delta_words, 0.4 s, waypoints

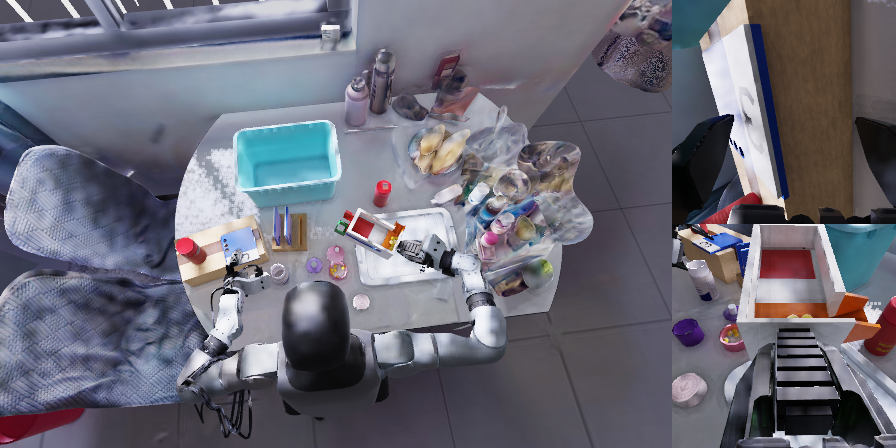R 172 901 297, -84 35 41, 44 1 90, 22. L -281 1005 281, -7 60 79, 3 80 -60, 82. Camera 1068, -1 93 37, 100 1 0

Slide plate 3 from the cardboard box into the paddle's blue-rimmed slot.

R close 22 L right 4 down 10 near 14 tipaway 1 tipright 1 close 1
